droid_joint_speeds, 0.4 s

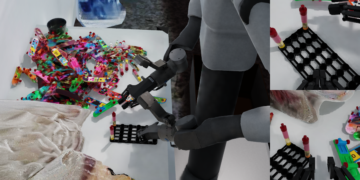R joints 2 31 -71 -78 24 -21 -23, 312 -9 65, 77 54 -34, 58 -82 0, 21. L joints 34 21 18 -96 4 5 -18, 245 96 37, 56 -52 -64, -68 -73 0, 2. Camera 213 945 1010, 4 -74 -68, -100 -6 0

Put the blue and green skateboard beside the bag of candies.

[-0.30, 0.82, 0.33, -0.87, 0.30, 0.20, -0.06, 0.70, -0.71, 0.44, 0.49, -0.16, 0.45, 0.38, -0.93, 0.67]
